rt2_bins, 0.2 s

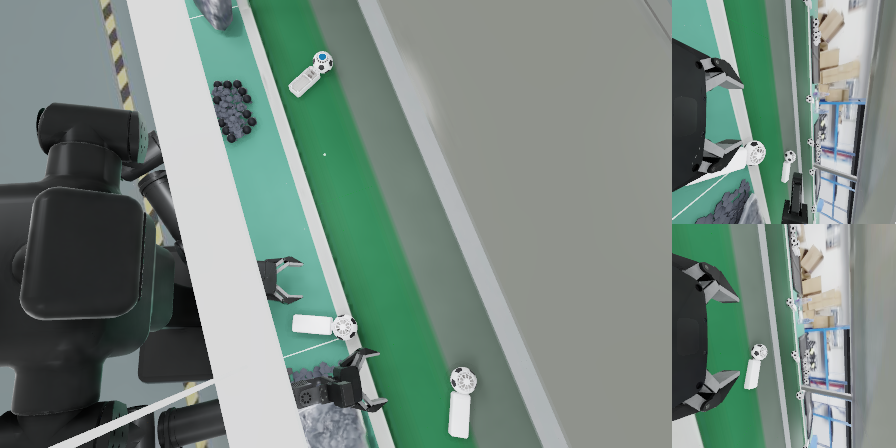R 499 -222 144, 94 10 -32, 9 -99 -3, 100. L 299 22 111, 91 -5 -42, -4 -100 3, 79. Camera 387 -102 1158, 1 26 -97, 100 -5 0

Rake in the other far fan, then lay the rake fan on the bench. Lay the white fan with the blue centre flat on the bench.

0 82 129 125 124 136 122 36 138 173 134 127 134 140 63
